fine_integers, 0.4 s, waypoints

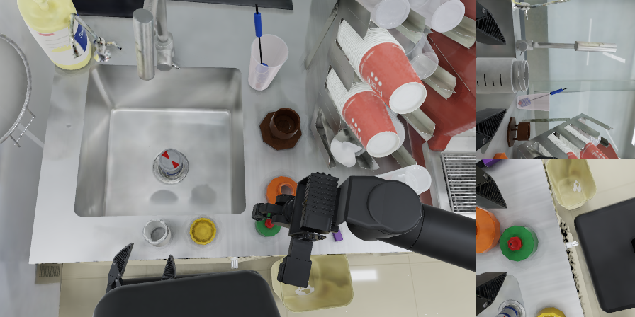R 246 -189 368, 3 2 -100, 25 97 3, 79. L 191 73 368, 94 -31 15, -31 -95 -1, 80. Camera 147 -7 1165, 28 -13 -95, -3 -99 12
24566,-18896,36815,3974,30867,362,7889,19071,7349,36775,18810,-3092,21937,7989

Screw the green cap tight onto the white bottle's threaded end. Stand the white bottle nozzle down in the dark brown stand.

24373,-18689,31615,4035,30880,330,8046,21850,6658,33975,20569,-3247,20579,7992
